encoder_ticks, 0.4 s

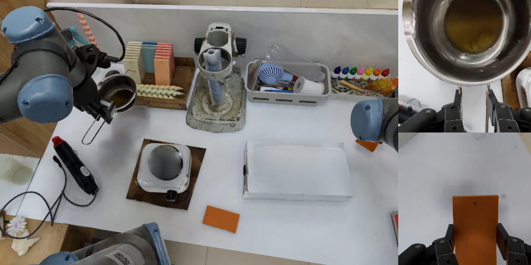R joints -82 -98 -124 -48 90 42, 465 -372 51, 0 0 -100, -57 -82 0, 48. L joints -62 -78 -126 -66 90 38, 388 362 157, 0 0 -100, -19 -98 0, 30. Camera 81 -1 750, 43 15 -89, 15 -99 -9
1118,928,638,1507,3072,2527,48,1340,1162,620,1293,3073,2479,30

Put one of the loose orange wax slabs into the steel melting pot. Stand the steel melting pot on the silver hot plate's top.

1187,1014,631,1448,3065,2493,8,1295,1256,561,1258,3072,2896,0
